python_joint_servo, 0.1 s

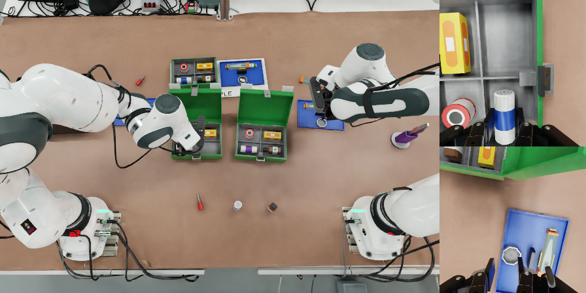R joints 25 -7 -3 -155 -2 148 -71, 372 -372 120, 0 -1 -100, 100 10 0, 33. L joints -47 13 -5 -148 5 161 35, 270 178 34, 0 -1 -100, -100 3 0, 33. Camera -99 25 1034, 35 1 -94, 0 -100 -1
right.servo_j([0.442, -0.128, -0.053, -2.704, -0.034, 2.584, -1.237])
right.gripper.move(0.033)
left.servo_j([-0.814, 0.233, -0.089, -2.583, 0.087, 2.816, 0.619])
left.gripper.move(0.033)

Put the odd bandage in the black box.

right.gripper.move(0.034)
left.servo_j([-0.793, 0.134, -0.113, -2.590, 0.057, 2.723, 0.639])
